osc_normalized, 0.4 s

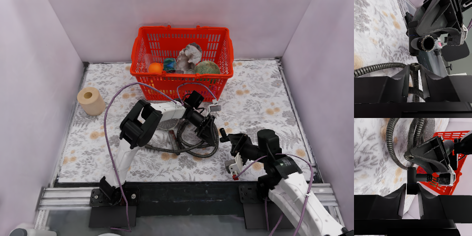R 200 -181 117, 49 69 -54, 35 41 84, 26. L 208 -113 83, -62 -77 -16, -58 31 76, 23. Camera -185 28 947, 51 1 -86, -1 -100 -3

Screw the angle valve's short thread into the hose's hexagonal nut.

[0.003, 0.000, 0.001, 0.001, -0.003, -0.003, 1.00, -0.002, 0.003, -0.007, 0.005, 0.001, 0.004, 1.00]
